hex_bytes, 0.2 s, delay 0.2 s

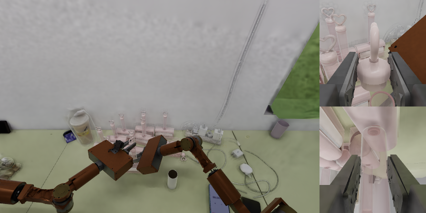R -114 634 403, -74 64 21, -27 0 -96, 18. L -128 535 412, 58 22 79, 81 -3 -59, 21. Base. Camera 733, 0 62 78, 100 1 0

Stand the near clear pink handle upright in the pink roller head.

800800800800800800D6D7EC8158027EB7FB80BCBC800800800
